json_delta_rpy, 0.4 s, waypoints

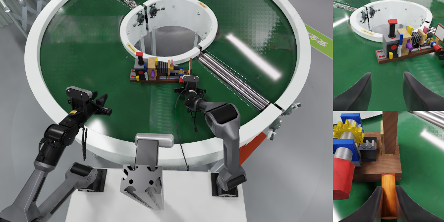R 497 -144 22, 83 0 -56, 0 -100 0, 16. L 253 225 279, 89 -25 -39, -27 -96 1, 37. Camera -145 -39 921, 47 1 -88, 4 -100 1

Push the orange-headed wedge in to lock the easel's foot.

{"right": {"position": {"x": 0.2, "y": -0.1, "z": -0.1}, "rotation": {"roll": -0.2, "pitch": 0.0, "yaw": 0.1}, "grip": 0.05}, "left": {"position": {"x": -0.1, "y": 0.0, "z": 0.3}, "rotation": {"roll": 0.2, "pitch": 0.2, "yaw": 0.4}, "grip": 0.38}}
